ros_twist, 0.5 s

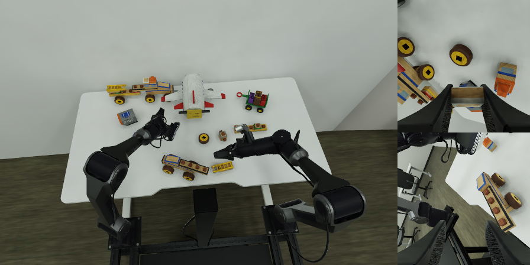R 204 -76 234, 9 89 -46, 46 -44 -77, 45. L 413 181 122, 54 21 -82, -80 44 -41, 31. Camera -145 19 1007, 50 -3 -87, -7 -100 -1

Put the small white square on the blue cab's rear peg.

right_twist: {linear: {x: 0.000, y: 0.000, z: 0.000}, angular: {x: 0.00, y: 0.00, z: 0.00}}
right_gripper: {position: 0.045}
left_twist: {linear: {x: 0.005, y: 0.109, z: -0.038}, angular: {x: 0.53, y: 0.33, z: 0.16}}
left_gripper: {position: 0.000}
